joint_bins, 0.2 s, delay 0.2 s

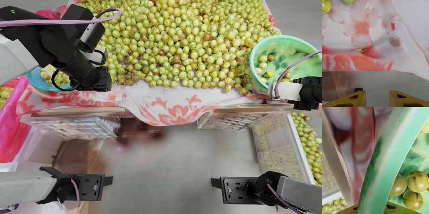R joints -25 82 55 -35 -2 -107, 310 -450 486, 44 -17 -88, 88 -8 46, 8. L joints -24 89 80 -69 -6 -23, 298 198 544, 24 2 -97, 1 -100 -1, 18. Camera 54 2 923, 42 1 -91, 2 -100 -1

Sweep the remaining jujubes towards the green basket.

128 126 128 129 128 129 129 128 128 128 128 128 128 49
